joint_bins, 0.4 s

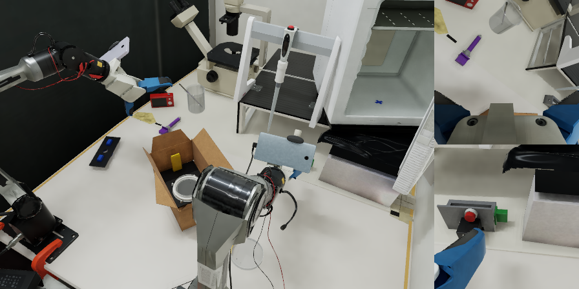R joints -1 94 -37 6 -29 130, 483 -272 101, 89 5 -44, 7 -100 3, 61. L joints -14 84 -76 -2 46 86, 425 163 220, 66 -24 -71, 41 -68 61, 45. Camera -208 -416 820, 63 35 -69, 48 -88 -1

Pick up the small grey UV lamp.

130 148 126 130 109 129 111 128 128 128 128 128 128 82
